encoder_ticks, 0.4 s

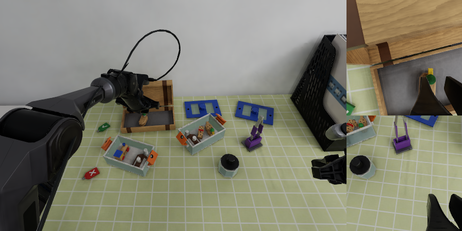R joints 5 50 -32 1 41 -1, 225 -279 164, 57 5 -82, 9 -100 0, 21. L joints -16 126 -96 1 42 -5, 506 169 59, 40 -8 -91, -19 -98 0, 24. Camera 13 42 567, 67 2 -74, 0 -100 -3
2099,2618,1684,2058,2515,2034,21,1868,3479,953,2058,2521,1990,24

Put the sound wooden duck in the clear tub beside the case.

2099,2618,1683,2058,2515,2034,21,1874,3503,954,2039,2494,2020,23
